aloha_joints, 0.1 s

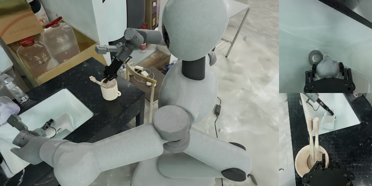R joints 62 45 -52 -119 95 66 -19, 411 7 118, 37 62 -69, 86 -52 0, 9. L joints -81 38 112 -41 -114 35 -27, 637 288 -87, 50 -50 -71, -17 -86 49, 67. Camera -16 503 723, 28 -60 -75, -91 -42 0
[-1.408, 0.668, 1.955, -0.724, -1.993, 0.611, -0.463, 0.95, 1.079, 0.786, -0.899, -2.083, 1.662, 1.157, -0.324, 0.12]

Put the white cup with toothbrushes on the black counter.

[-1.376, 0.644, 1.960, -0.684, -1.988, 0.595, -0.486, 0.79, 1.150, 0.761, -1.008, -2.069, 1.689, 1.090, -0.351, 0.00]
